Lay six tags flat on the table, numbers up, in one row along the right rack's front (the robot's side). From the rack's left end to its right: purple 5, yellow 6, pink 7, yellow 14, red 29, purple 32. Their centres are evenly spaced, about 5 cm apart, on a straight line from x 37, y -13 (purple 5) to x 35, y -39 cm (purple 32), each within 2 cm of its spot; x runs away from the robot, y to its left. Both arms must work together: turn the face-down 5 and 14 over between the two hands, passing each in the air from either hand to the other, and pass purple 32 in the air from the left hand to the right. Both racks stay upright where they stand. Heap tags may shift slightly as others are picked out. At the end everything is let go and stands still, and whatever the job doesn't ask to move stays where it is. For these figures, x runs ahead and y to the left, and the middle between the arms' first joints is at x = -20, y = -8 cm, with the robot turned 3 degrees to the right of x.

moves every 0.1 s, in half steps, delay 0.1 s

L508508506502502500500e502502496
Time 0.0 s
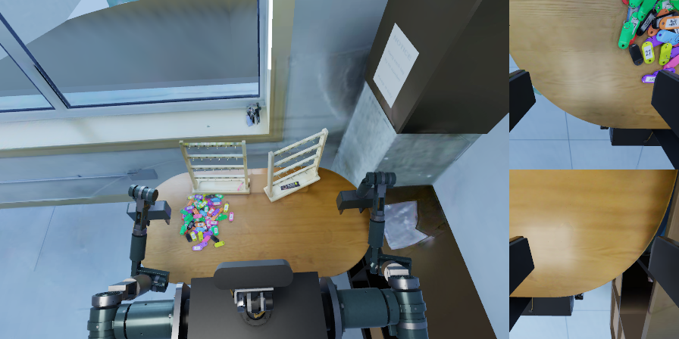C558 R593803386501600502600499507080e604788323 L383806375501600499600500506080e380789311

R506500502 L527528521508504504500e505508488
R504500502 L556552539514508507500e511516477
L586568546520512505500e518520469
L614576550526516503500e522524461
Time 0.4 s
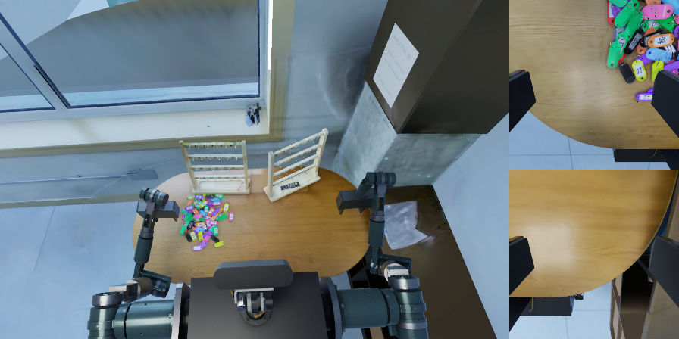C558 R593803386501600502600499507080e604788323 L392813383498600509600502501080e382791308

L636578539526522501500e526524457
L647568525526524497500e526522457
L644556511524522493500e522520459
L618540498518518493500e518514467
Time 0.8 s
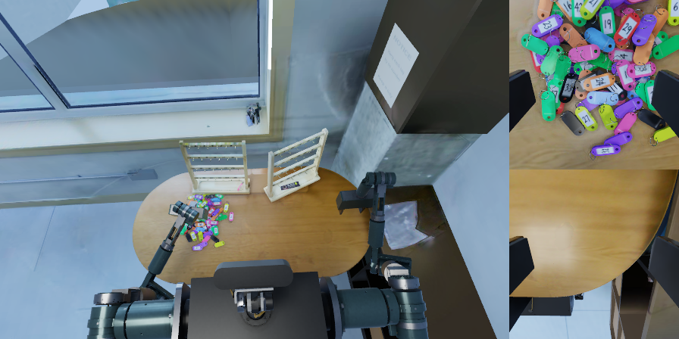C558 R593803386501600502600499507080e604788323 L422827392503595531599502485080e387795301

L571524491510512494500e511508479
L524512493e502504492
L500506496
L494504498
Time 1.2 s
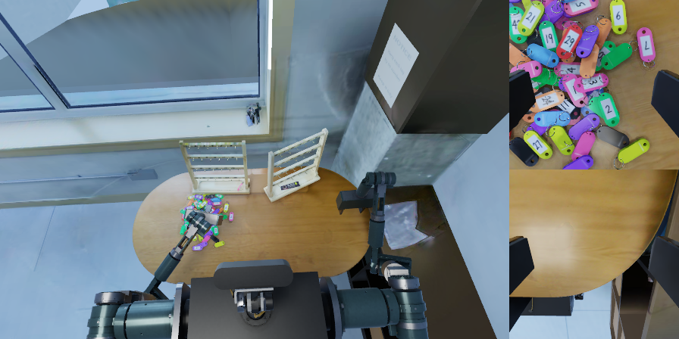C558 R593803386501600502600499507080e604788323 L436830392509592538597500477080e390797296

L494504498
L494504498
L494504498
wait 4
L502504506e504498506
L509514518496498502500e511494521
L518526535494496502500e522488537
L526532551494496502500e530482550
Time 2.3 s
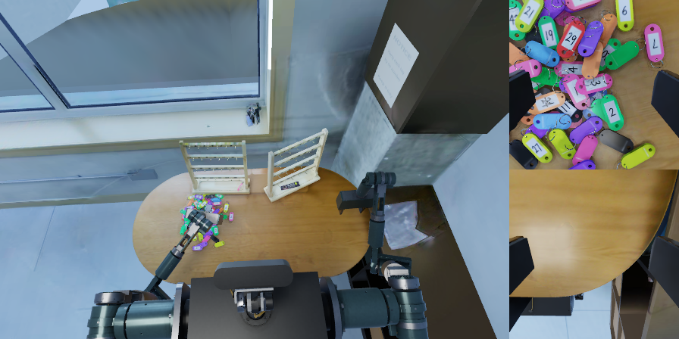C558 R593803386501600502600499507080e604788323 L436834394507593535598501479080e391796299

L527538559492494502500e533476558
L531538562490492502500e537470564
L533538560490494502500e541464566
L531534554490494502500e539462562
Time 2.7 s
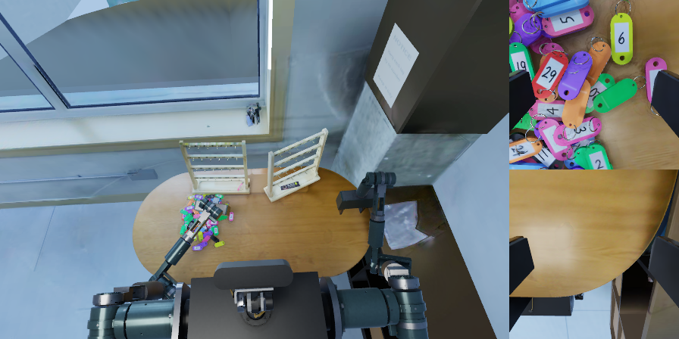C558 R593803386501600502600499506080e604788323 L442843406504595529599501483080e398791311

L528526543492494502500e535462554
L524522535492494502500e530466546
L519516523494496502500e524472535
L511506515e513484519
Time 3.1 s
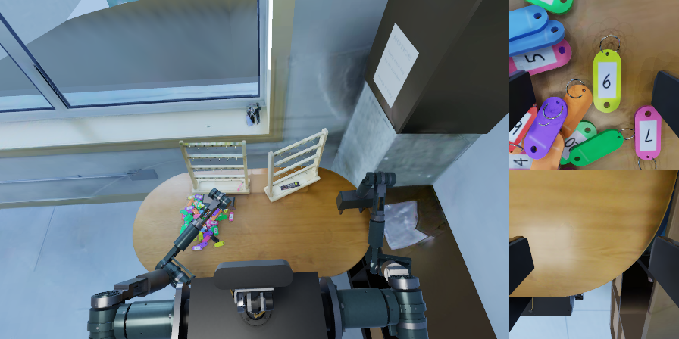C558 R593803386501600502600499506080e604788323 L447849414502597523599501487080e405784321

L504502506e506494508
hold
hold
hold
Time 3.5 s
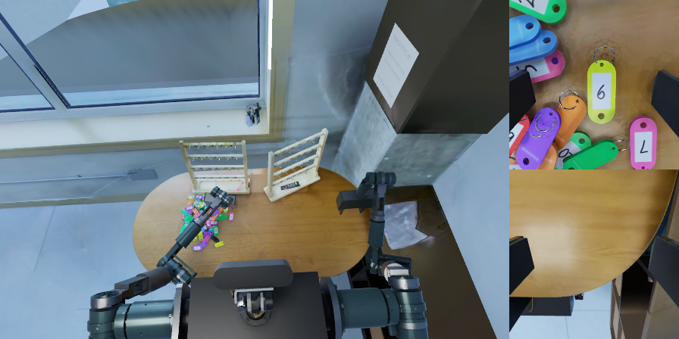C558 R593803386501600502600499506080e604788323 L448849415502597523599501488080e406782323

hold
L502500500500500500460
L504500502500500500460
L504502504500500500471e479492515
L504502504500500500484e471490519
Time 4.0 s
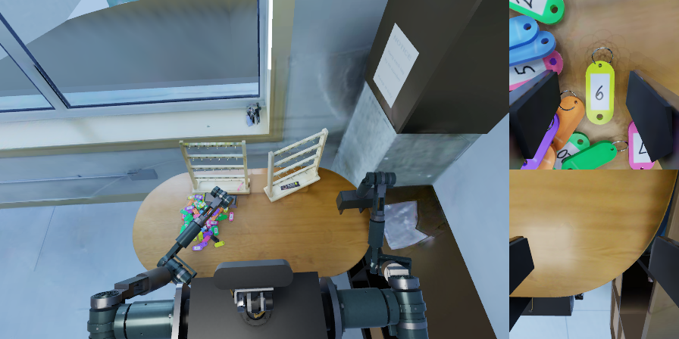C558 R593803386501600502600499506080e604788323 L450849416503597523599500488040e406782324

L496500504502500500494
L500500504
L502502504
L504502502e481490517
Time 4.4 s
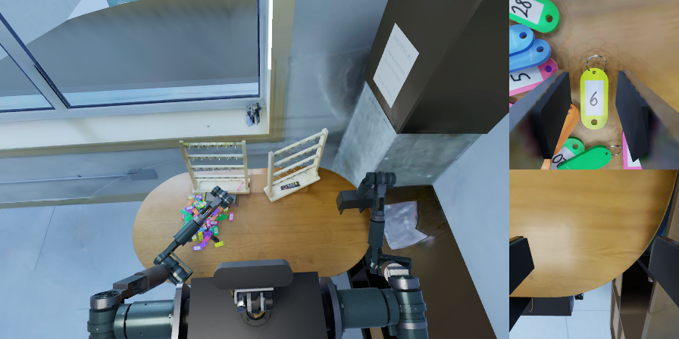C558 R593803386501600502600499506080e604788323 L450849417503597523599500488030e403781326

L504502502e477488519
L498500506
L500502502
L500504502
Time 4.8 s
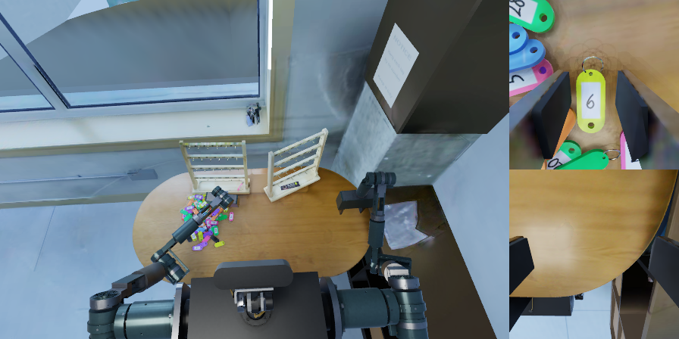C558 R593803386501600502600499506080e604788323 L450850417503597523599500488030e400779329

L500504500e484494509
L500504500e479492511
L498504502
hold
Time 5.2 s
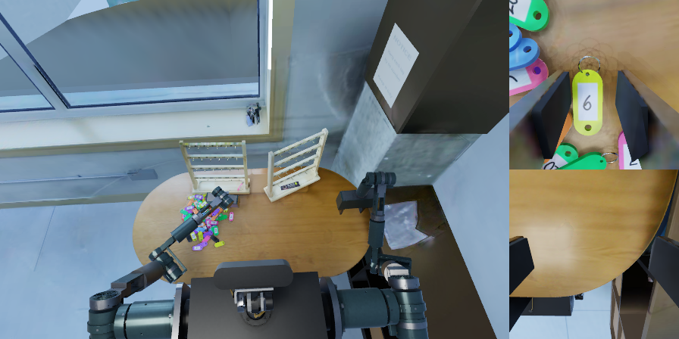C558 R593803386501600502600499506080e604788323 L451851417503597523599500488030e399778330

L500504500
L500506500
L500506500e486492509
L500504500e483490511
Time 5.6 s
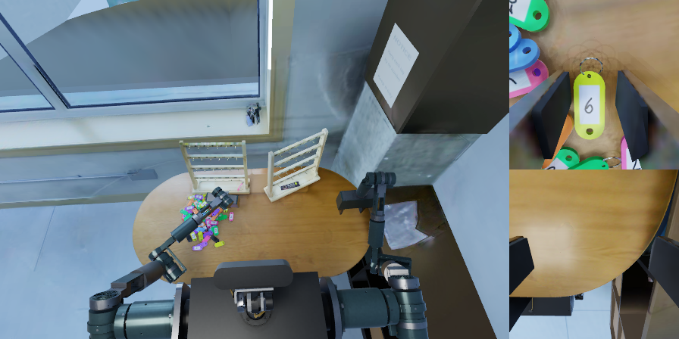C558 R593803386501600502600499506080e604788323 L451852417503597523599499488030e398778330

L500500500
L500500500
hold
hold
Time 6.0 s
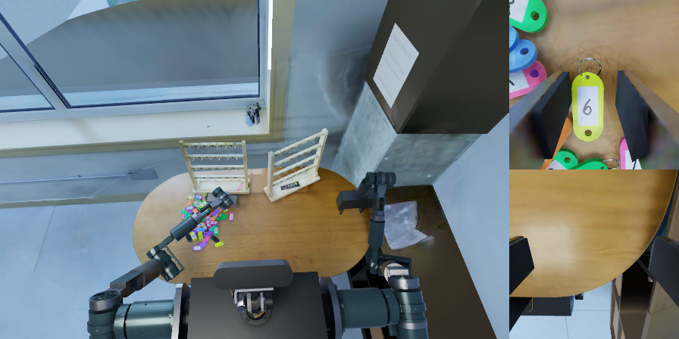C558 R593803386501600502600499506080e604788323 L451852417503597524599500488030e397777332

L500502500
hold
L500502500500500500485
L500502500500500500485
L500502500500500500494
L500500500500500500495
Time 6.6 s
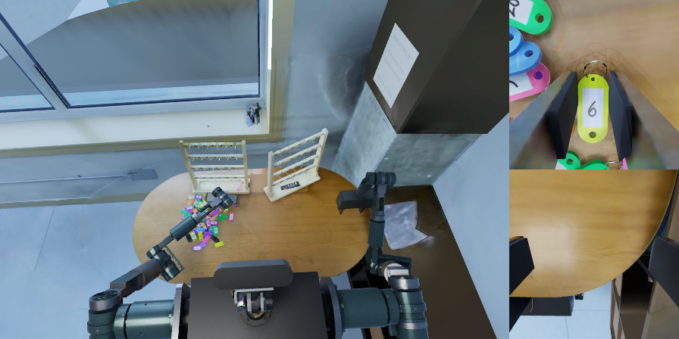C558 R593803386501600502600499506080e604788323 L451852418503597524599500488020e396776332

L500500498500500500495
L500502498500500500505
L506484500500502500500
L510466500502504498500
L530448503512516495500
L546436504520528493500
L552440505522530491500
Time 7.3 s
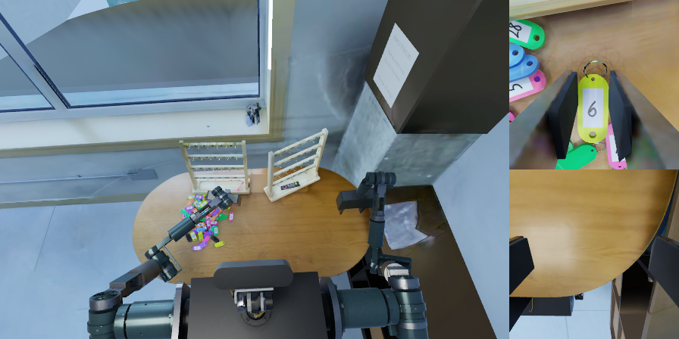C558 R593803386501600502600499506080e604788323 L455844418508595529598498480020e395777331

L558442505522530491500
L562444503522530493500
L564446503522530493500
L554456503520530491500
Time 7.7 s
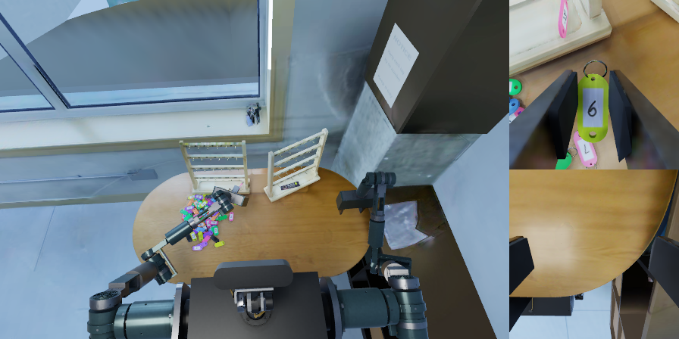C558 R593803386501600502600499506080e604788323 L468831419522588541590498457020e391779329

L540468502518526493500e499516480
L518486501510514496500e507516482
L506498496
hold
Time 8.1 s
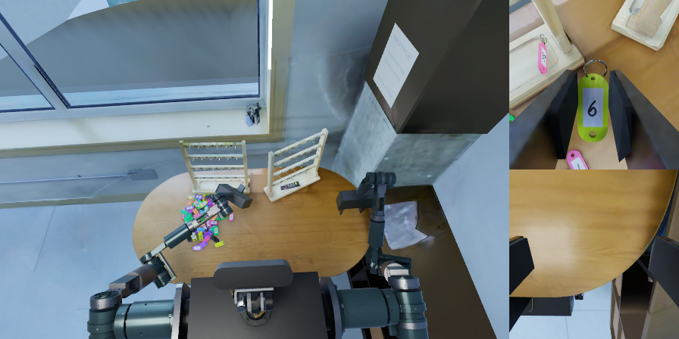C558 R593803386501600502600499506080e604788323 L475826419531583547583500444020e390780327

hold
hold
L512506507e514502499
L541526520502500494500e544506492
L579548526505500488500e575512484
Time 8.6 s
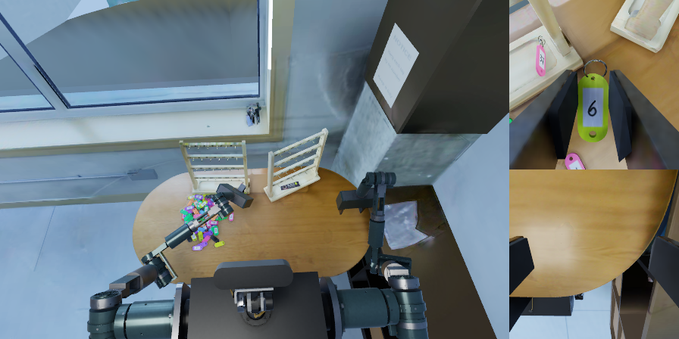C558 R593803386501600502600499506080e604788323 L477827421533582547583499444020e394781327

L601566517505502486500e597510477
L612570500503504486500e601506473
L601562485500504490500e587498476
L569540481500504494500e557496483
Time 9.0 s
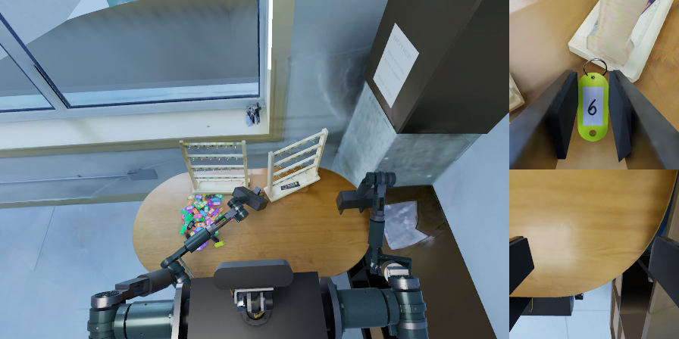C558 R593803386501600502600499506080e604788323 L497840424541577549582493443019e410782323

L529516489e522498493
L506502498
hold
hold
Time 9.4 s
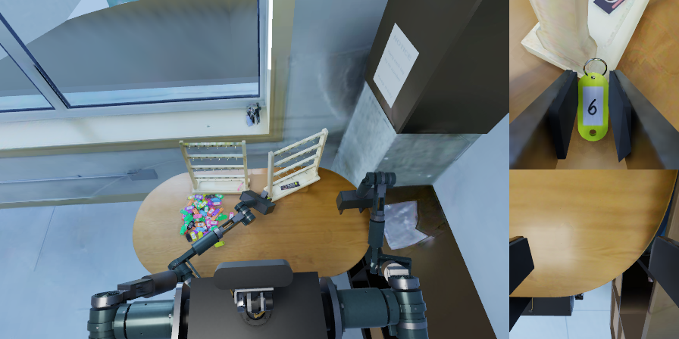C558 R593803386501600502600499506080e604788323 L505843421543576549580491441019e417782321

hold
L500506500
L500510500
L500510500e479492521
L500510500e473488527
L494508502
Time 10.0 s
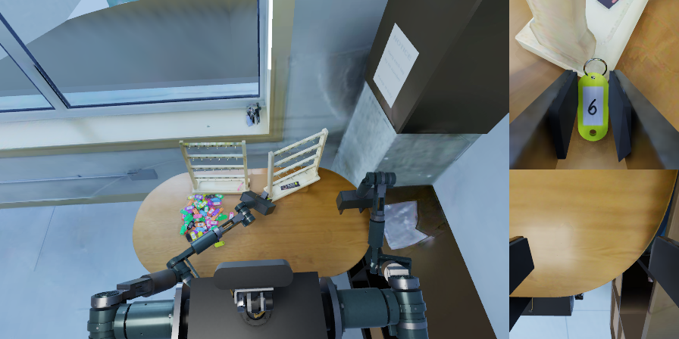C558 R593803386501600502600499506080e604788323 L505845421544576548580491441019e415781322

L498504500
L500502500500500500514
L500502500500500500510e494496508
Le494496508
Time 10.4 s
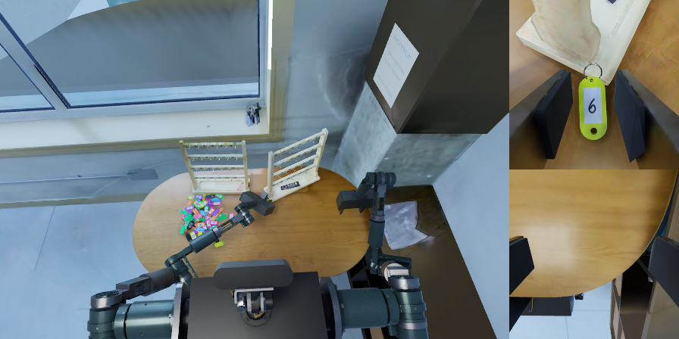C558 R593803386501600502600499506080e604788323 L504846421543576549580492441029e414781324

hold
hold
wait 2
L496486500
L494470498498498500500
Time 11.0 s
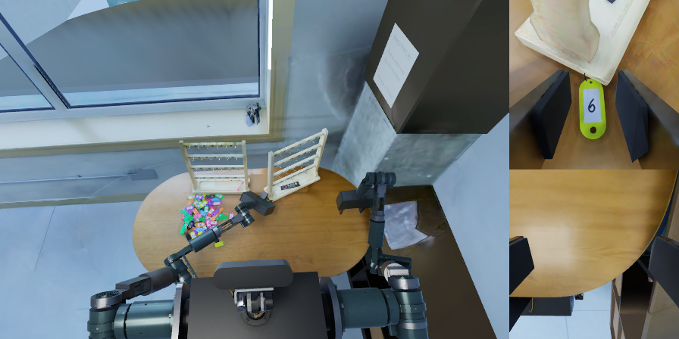C558 R593803386501600502600499506080e604788323 L504846421543576548580492441030e413780325

L478452491496494504500
L463438486492492506500
L453438484492490506500e461500510
L451444484494490506500
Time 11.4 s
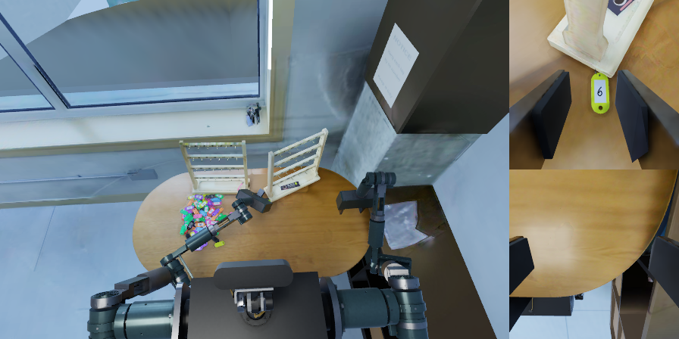C558 R593803386501600502600499506080e604788323 L498835419538580547583492445030e408781325

L447446481494490508500
L443448481492490508500
L457460486492490506500
L464468490494490506500
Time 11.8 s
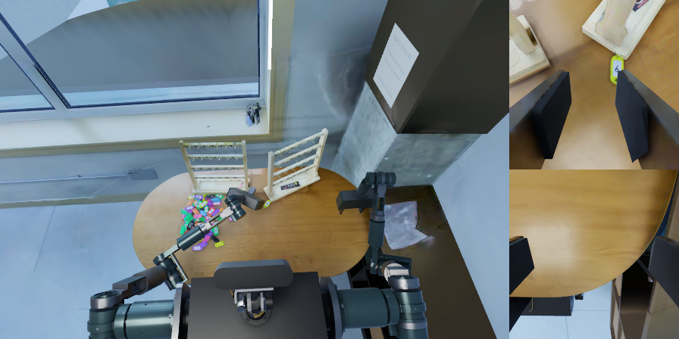C558 R593803386501600502600499506080e604788323 L486825415530585544588494452030e402781326

L484484493
L498496500
hold
hold
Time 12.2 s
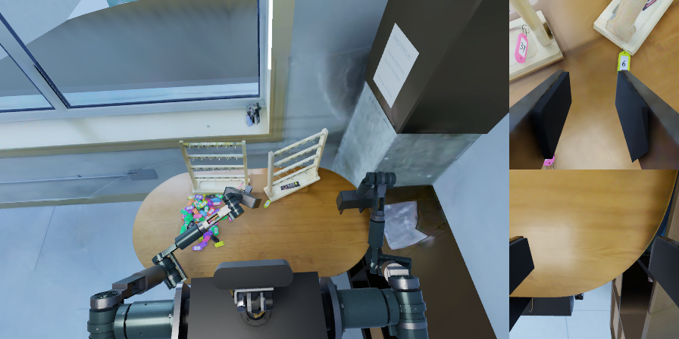C558 R593803386501600502600499506080e604788323 L483821414527586543589495455030e400782326

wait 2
L449556483492490506500e477518481
L350656447477474517500e437546441
L327674431475470521500e427550430
L408590457487484511500e462524462
L483520489
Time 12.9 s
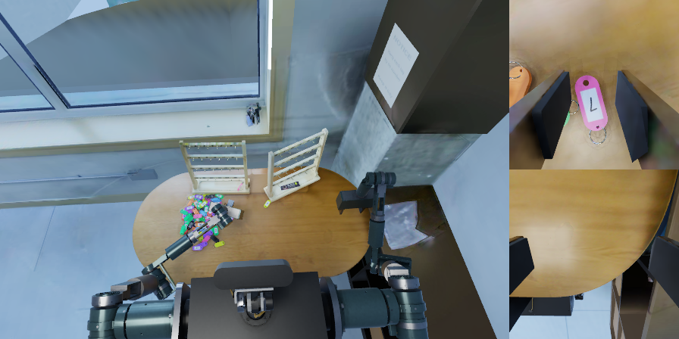C558 R593803386501600502600499506080e604788323 L457847405511593535596500470030e391788318

hold
hold
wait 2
Le504502498
L506500502504496500500e515510485
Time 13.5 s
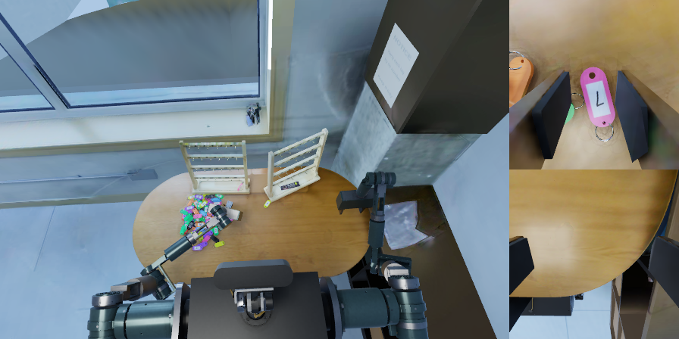C558 R593803386501600502600499506080e604788323 L457848404511593535596500471030e391789316

L512502503510488498500e528518469
L516506501514482497500e536526454
L514506497514480495500e547528442
L508504494516478497500e551528434
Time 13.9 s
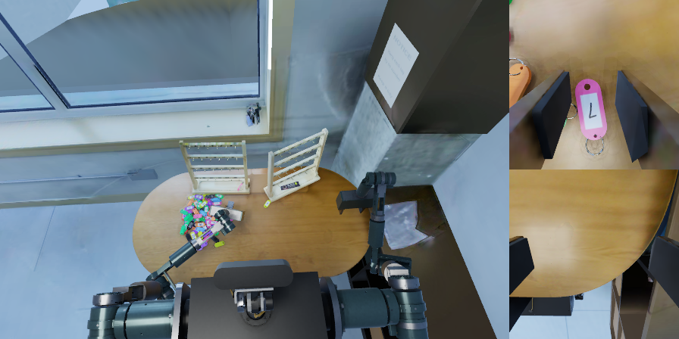C558 R593803386501600502600499506080e604788323 L459848406508589544598501481030e397792309

L504504490516476497500e555524431
L501504486514476497500e555518431
L495502484512478499500e551512434
L491502482510480500500e543508444
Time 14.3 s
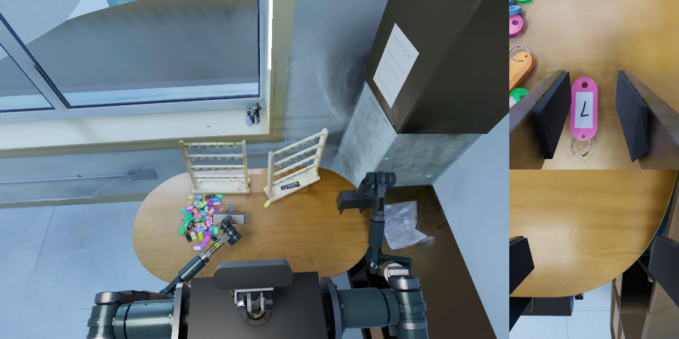C558 R593803386501600502600499506080e604788323 L459847405500583556600501498030e407797296

L491502484506484500500e532504458
L494504490504492500500e519502473
L498502496e509500488
hold
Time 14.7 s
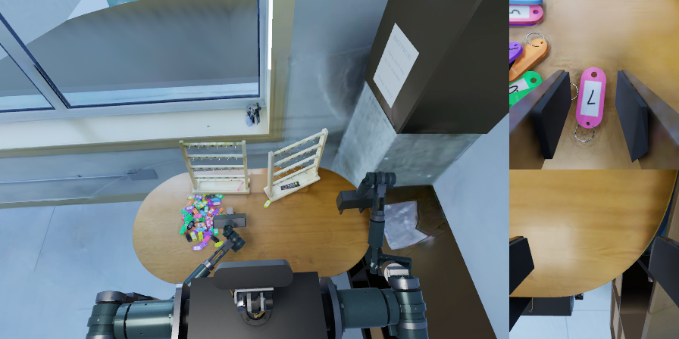C558 R593803386501600502600499506080e604788323 L457847402495580560600501507030e413798288

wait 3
L500502498
L498504498
L498504498e467502526
L500504498498500500500e454500536
L500502502
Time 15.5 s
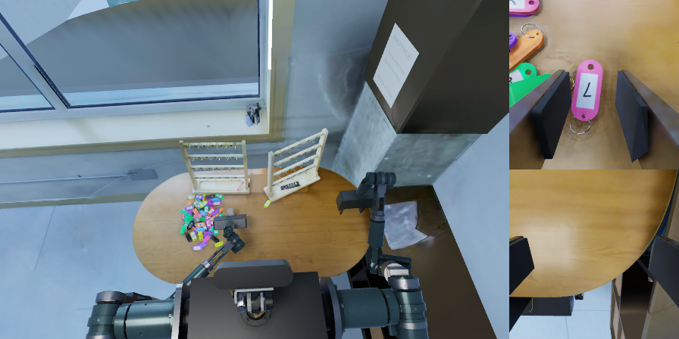C558 R593803386501600502600499506080e604788323 L458848401495580559600500508030e410798289

L498502500
L498504498e473498523
L500504498e466496530
L500502502
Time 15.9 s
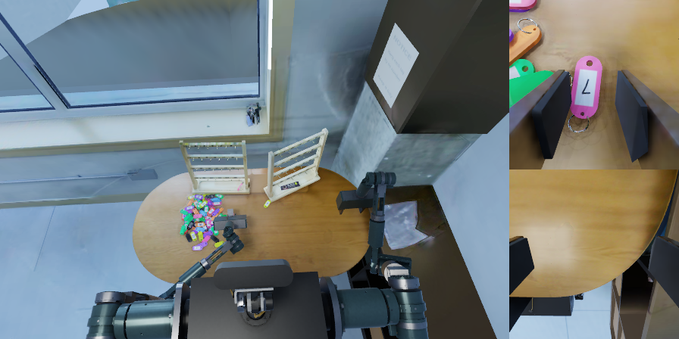C558 R593803386501600502600499506080e604788323 L458849401496581559600500508030e405798293

L500504500
L500504500e485496517
L500504500e481496521
L498504502
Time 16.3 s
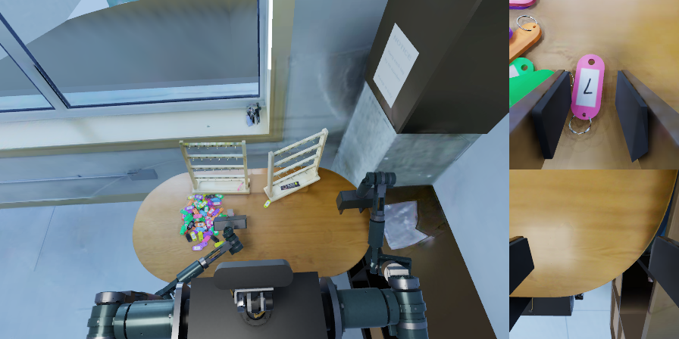C558 R593803386501600502600499506080e604788323 L458850401496581559600500508030e402797296

L500504500
L500504500
L500504500
L500506500e493496512
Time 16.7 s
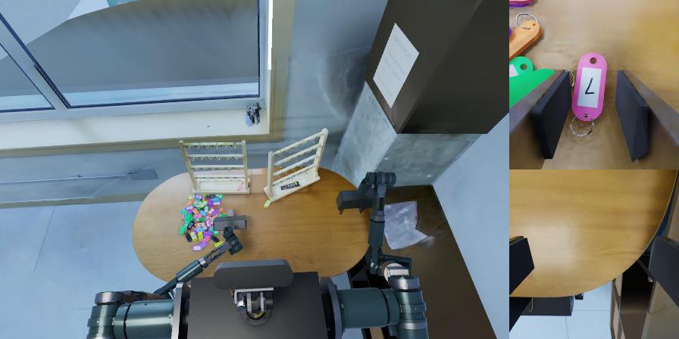C558 R593803386501600502600499506080e604788323 L458851401495581559600500507030e401797297

L500506500e491496512
L500500500
L500500500
hold
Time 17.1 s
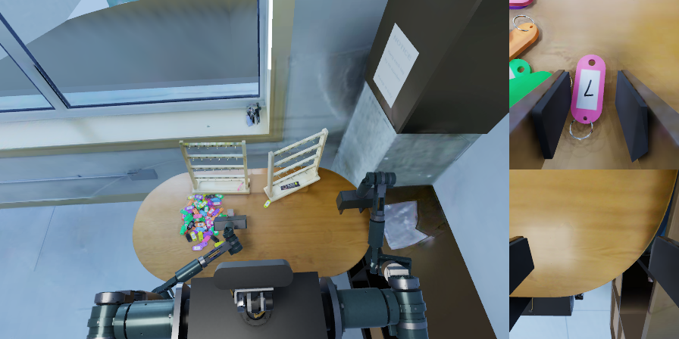C558 R593803386501600502600499506080e604788323 L458851402496580560600500507029e399797299

hold
L500500500500500500487
L500500500500500500487
L500502500500500500495
hold
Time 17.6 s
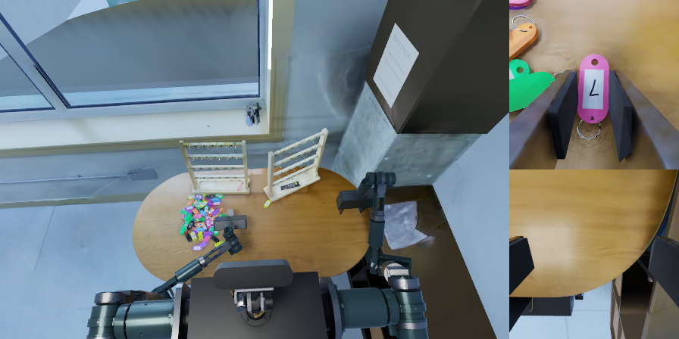C558 R593803386501600502600499506080e604788323 L458851402496580560600500507020e399797299

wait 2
L506482500500502500507
L510466502500504498500
L532446510504512492500
L553430517509522488500
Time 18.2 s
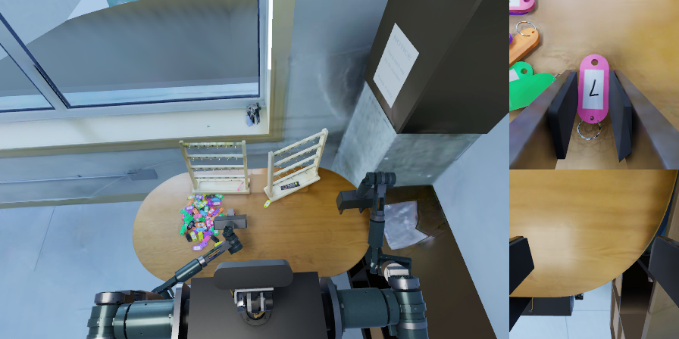C558 R593803386501600502600499506080e604788323 L460847401498580560600498505020e399797299

L563430519509526488500
L565434519509526488500
L569436519509524486500
L571438522507524486500
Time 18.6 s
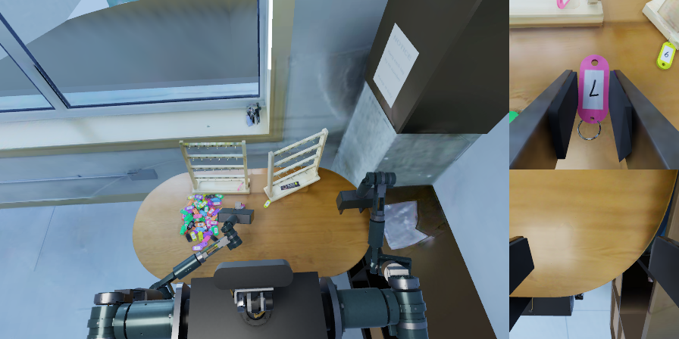C558 R593803386501600502600499506080e604788323 L473833405517576563598490486020e398795303

L557450517507524488500
L543460514508522490500e497494512
L522482507504512494500e500500502
L504496502
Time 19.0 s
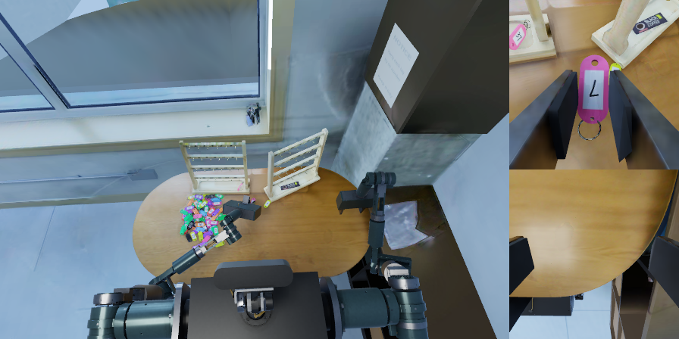C558 R593803386501600502600499506080e604788323 L484824408533571562594483469020e398793307

hold
hold
L504502502e504498502
L520512509502498500500e514496509
L537526516e525490517
